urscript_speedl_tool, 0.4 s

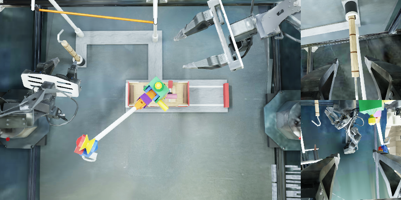R 61 515 150, -88 39 -26, 27 -3 -96, 57. L -263 693 171, 11 71 69, -98 -3 18, 44. Camera 857, -2 100 8, 100 2 0

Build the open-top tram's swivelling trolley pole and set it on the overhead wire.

speedl(in_tool([0.000, 0.000, 0.000, 0.00, 0.00, 0.00]), a=5) # right
rq_move(2) # right
speedl(in_tool([0.007, 0.003, 0.051, -0.03, 0.04, -0.01]), a=5) # left
rq_move(59) # left
